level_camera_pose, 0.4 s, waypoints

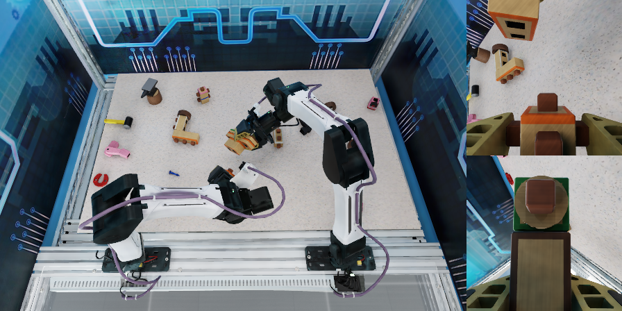R 7 772 488, -81 50 -31, 58 77 -26, 31. L -36 806 385, -14 55 82, 71 64 -31, 53. Camera 933, -2 87 49, 100 2 0
R502693372419550469558577474031 L491701346486555582571564469053

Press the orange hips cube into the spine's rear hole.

R497697368421550464560576475018 L491695345483544588563573476040
